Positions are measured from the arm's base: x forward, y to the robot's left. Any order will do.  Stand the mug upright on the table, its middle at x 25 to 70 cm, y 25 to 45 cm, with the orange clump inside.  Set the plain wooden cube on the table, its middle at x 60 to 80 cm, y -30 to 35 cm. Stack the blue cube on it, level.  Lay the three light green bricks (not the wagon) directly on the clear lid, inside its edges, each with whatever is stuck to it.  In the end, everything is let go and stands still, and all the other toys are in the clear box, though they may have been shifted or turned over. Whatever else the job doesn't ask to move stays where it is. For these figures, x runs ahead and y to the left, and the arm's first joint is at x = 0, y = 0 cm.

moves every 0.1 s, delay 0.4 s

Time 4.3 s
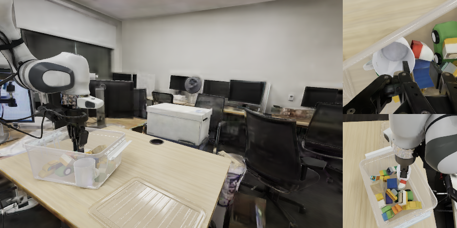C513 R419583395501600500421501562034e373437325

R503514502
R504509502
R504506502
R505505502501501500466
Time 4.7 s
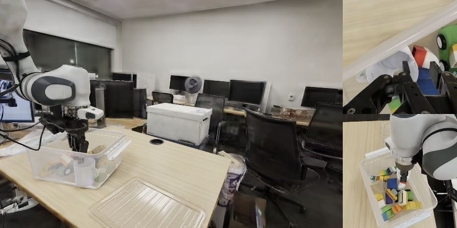C513 R418592395500600499421500562034e379439332

R505505502501501500466
R504505502501501500468
R502504502500500500483
R500504501499500500495
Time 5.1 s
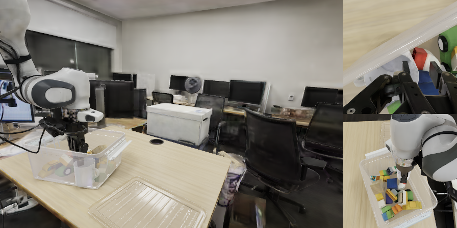C513 R418594395500600500421500562033e381440333

R499504500
R499504500
R499504500
R499503500
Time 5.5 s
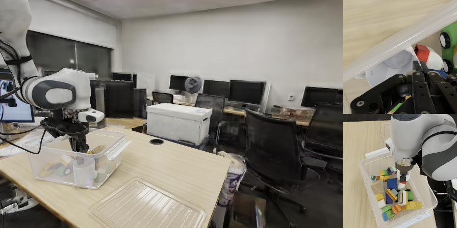C513 R419594395501600501422500562004e381440334

R499503500
R499503500
R499503500
R499503500
R499503500
R499503500
R499503500
R499503500
R499503500
R499503500
R499503500
R499503500
R499503500
R499503500
R499503500
R499494500
R498485500
R498474502
R499462504
R499446508
R498432511
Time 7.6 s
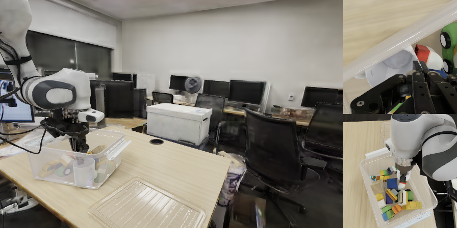C513 R419594395501600500422501562004e381440333

R492426522
R485425532502499501496
R474428548502498501496
R467432559502497502496
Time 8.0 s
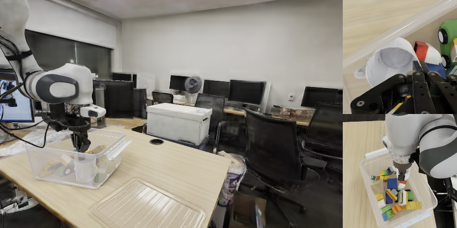C513 R420590396501600499422501562004e379439332

R463435567502497502496
R464436571501497503496
R477443575501494504496
R491452580500490504496
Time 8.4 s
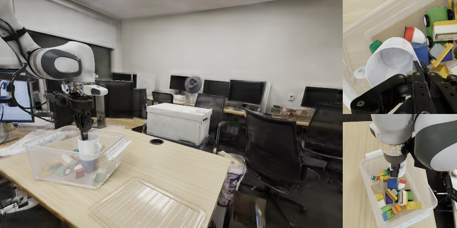C513 R419570406503600499421503561004e371437323

R510473584500486504496
R524491586498482503496
R518514583498483503496
R506529580497486503496
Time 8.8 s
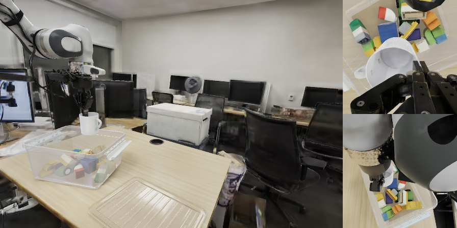C513 R411553426503600501418502557004e370437326

R485537567498489502496
R470538554498491502496
R462535544499493501496
R461531539500495500496
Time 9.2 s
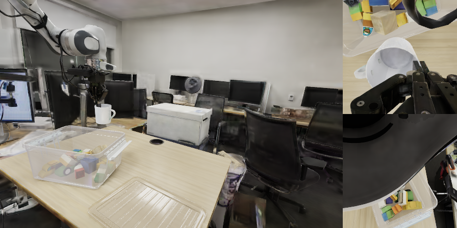C513 R417551448502600502411501546004e380443341

R461529536501496499496
R462530536501496499496
R463532536501496499496
R464534537501496499496
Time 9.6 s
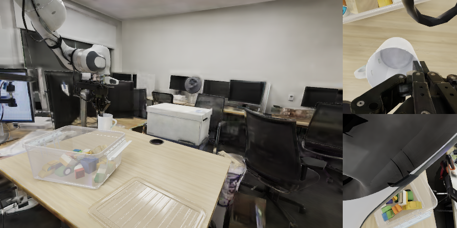C513 R411566462499600499408500539004e387453356

R468530534501497499496
R473525531501497498496
R481516524501498498496
R488508519
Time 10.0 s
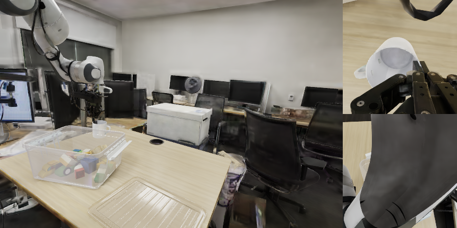C513 R398580471499600499406499535004e387461366

R494503514
R497501512
R498501507
R497504502
